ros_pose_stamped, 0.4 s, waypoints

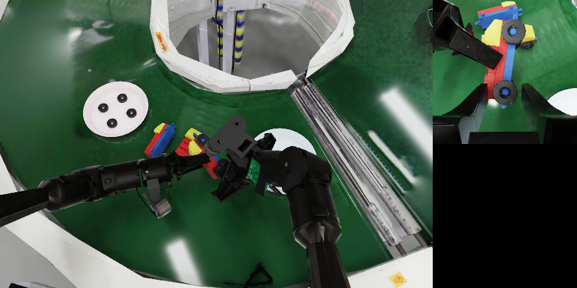R 396 -59 151, 23 55 -80, 90 -43 -4, 37. L 402 -18 130, 52 -84 -15, -8 -22 97, 31. Camera 168 -115 748, 41 13 -90, 27 -96 -1
right_pose: {position: {x: 0.3956, y: -0.0588, z: 0.1512}, orientation: {x: -0.806, y: -0.502, z: -0.255, w: 0.183}}
right_gripper: {position: 0.0367}
left_pose: {position: {x: 0.4024, y: -0.0177, z: 0.1300}, orientation: {x: 0.745, y: 0.136, z: 0.235, w: 0.610}}
left_gripper: {position: 0.0311}

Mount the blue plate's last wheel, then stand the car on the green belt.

right_pose: {position: {x: 0.3910, y: -0.1046, z: 0.1751}, orientation: {x: -0.852, y: -0.440, z: -0.233, w: 0.161}}
right_gripper: {position: 0.0375}
left_pose: {position: {x: 0.4036, y: -0.0174, z: 0.1300}, orientation: {x: 0.745, y: 0.137, z: 0.235, w: 0.609}}
left_gripper: {position: 0.0000}
